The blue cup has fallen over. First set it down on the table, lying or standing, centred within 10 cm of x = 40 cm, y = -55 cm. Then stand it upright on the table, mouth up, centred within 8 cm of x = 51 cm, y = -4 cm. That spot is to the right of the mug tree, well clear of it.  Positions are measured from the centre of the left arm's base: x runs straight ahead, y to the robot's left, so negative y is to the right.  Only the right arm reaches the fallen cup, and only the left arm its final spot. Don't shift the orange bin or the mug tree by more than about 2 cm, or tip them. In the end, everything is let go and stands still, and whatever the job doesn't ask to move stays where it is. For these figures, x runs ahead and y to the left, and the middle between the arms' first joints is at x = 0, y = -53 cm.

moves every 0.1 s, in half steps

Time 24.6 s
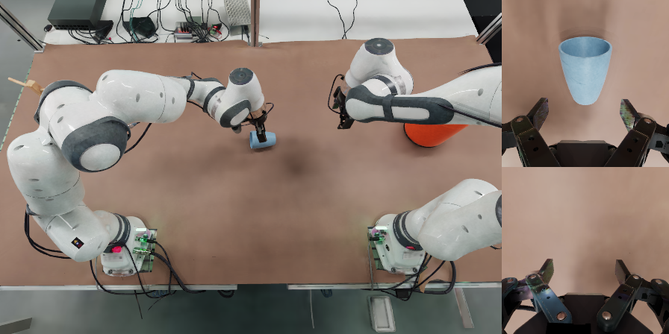C569 R582711382500600500512500401083e636589290 L512731381522597503489500599084e414610319

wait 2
L500506500
L502512499500498500500
L506526500
L511536501499496498500
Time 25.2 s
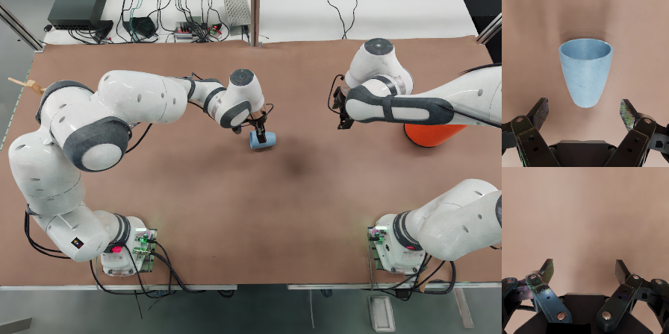C569 R582711382500600500512500401083e636589290 L512733381522598502489500599084e414610319

L516546504
L521552507501496498500
L519552507e533530507
L519546507e532528503
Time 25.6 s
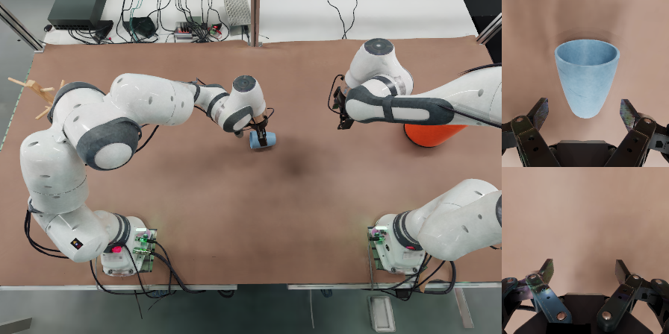C569 R582711382500600500512500401083e636589290 L513741381521598503488500599084e418614321

L520540505
L521534502
L515534502498496494500
L509534502498496494500
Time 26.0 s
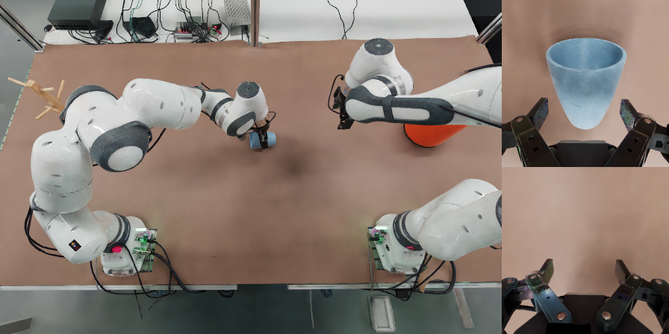C569 R582711382500600500512500401083e636589290 L515747381520598504488499599084e421618322

L505526503498496494500
L500520500498496494500
L498516499498498494500
L495512497498498494500
